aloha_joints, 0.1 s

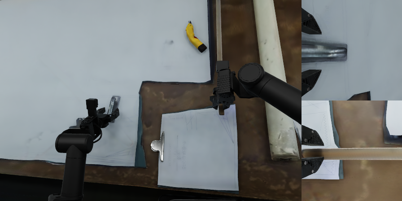R joints -86 -22 99 -62 -159 45 -66, 522 -86 81, 5 0 -100, 0 -100 0, 24. L joints -3 44 8 -98 39 57 -7, 515 473 34, 69 -3 -72, -4 -100 -1, 73. Camera 151 3 990, 39 24 -89, 10 -97 -22
[-0.056, 0.765, 0.140, -1.714, 0.677, 0.990, -0.116, 0.67, -1.507, -0.383, 1.722, -1.084, -2.782, 0.781, -1.144, 0.22]

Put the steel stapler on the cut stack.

[-0.061, 0.766, 0.127, -1.701, 0.670, 0.973, -0.128, 0.29, -1.507, -0.383, 1.722, -1.084, -2.782, 0.781, -1.144, 0.00]
